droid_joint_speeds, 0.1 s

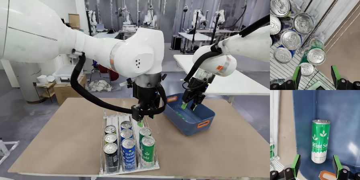R joints -16 8 24 -117 21 115 -28, 523 -257 121, -17 35 -92, 40 -83 -39, 65. L joints 0 -8 -52 -118 -7 112 -95, 314 -15 202, 0 1 -100, 73 -69 -1, 60. Camera -152 17 590, 88 2 -47, 3 -100 0

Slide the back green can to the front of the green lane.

[0.02, 0.11, 0.00, -0.13, 0.10, 0.16, -0.06, 0.20, 0.00, 0.10, -0.04, -0.15, 0.07, 0.23, -0.06, 0.24]
